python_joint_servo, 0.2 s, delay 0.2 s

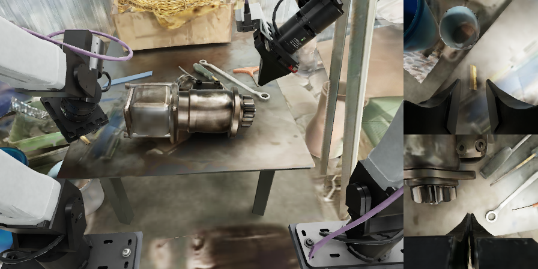R joints 5 94 68 -48 -38 -78, 333 -125 103, 17 63 -76, 99 -8 15, 0. L joints -5 73 28 -11 -31 -36, 266 279 28, 52 48 -71, 66 -75 -2, 36. Camera -181 24 428, 73 -2 -69, -5 -100 -2
right.servo_j([0.079, 1.634, 1.190, -0.845, -0.662, -1.368])
right.gripper.move(0.000)
left.servo_j([-0.085, 1.275, 0.480, -0.186, -0.547, -0.627])
left.gripper.move(0.036)

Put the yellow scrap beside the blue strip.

left.servo_j([-0.072, 1.291, 0.475, -0.156, -0.516, -0.619])
